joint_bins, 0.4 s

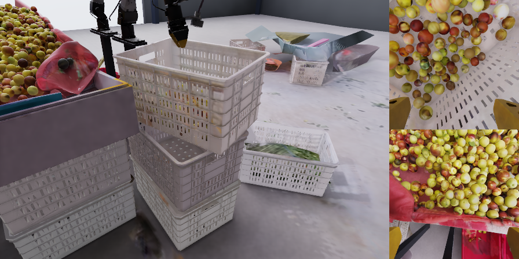R joints -12 76 97 -84 -7 -12, 269 -172 427, 47 2 -88, 3 -100 -1, 94. L joints 87 113 83 -46 -3 -63, 15 561 180, -6 25 -97, 51 84 19, 70. Camera 658 1315 405, -59 -61 -53, -73 69 2

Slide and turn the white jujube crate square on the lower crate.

128 128 128 128 128 128 255 175 135 130 159 143 242 191
